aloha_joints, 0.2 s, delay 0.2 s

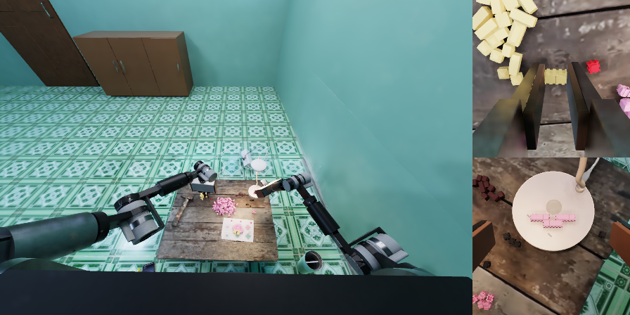R joints 128 -89 -119 -62 21 65 -6, 660 -146 103, 45 26 -86, 50 -86 0, 74. L joints -127 -105 140 -34 -20 70 -36, 654 190 33, 0 0 -100, -10 -99 0, 13. Torso joints 372. Base. Camera 133 0 940, 69 1 -73, 1 -100 0
[-2.216, -1.837, 2.444, -0.587, -0.355, 1.226, -0.628, 0.17, 2.238, -1.552, -2.077, -1.077, 0.375, 1.128, -0.103, 0.99, 0.372, 0.000, 0.000, 0.000]

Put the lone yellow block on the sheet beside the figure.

[-2.215, -1.782, 2.513, -0.720, -0.414, 1.302, -0.679, 0.12, 2.238, -1.552, -2.077, -1.077, 0.375, 1.128, -0.103, 1.00, 0.372, 0.000, 0.000, 0.000]
